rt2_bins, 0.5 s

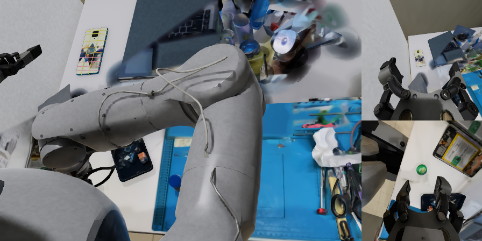R 195 143 60, -17 30 -94, 87 48 0, 64. L 459 260 273, 93 -17 -34, -17 -99 3, 121. Camera 16 -337 820, 40 30 -86, 13 -95 -27

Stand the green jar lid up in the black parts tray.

0 120 137 128 131 130 128 118 128 128 128 128 128 128 0
